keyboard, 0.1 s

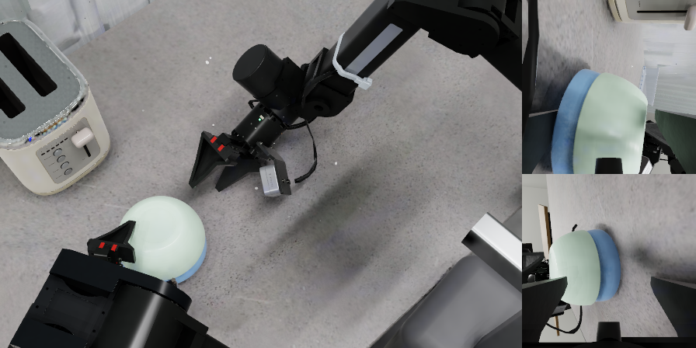R -78 895 423, -68 48 -55, 34 88 34, 92. L -182 884 313, 20 35 91, 2 -93 36, 91. Camera 943, 0 90 44, 100 0 0

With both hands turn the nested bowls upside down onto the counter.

R> d4 f1 w4 i2 l2 L> a5 s2 k1 q1 l3
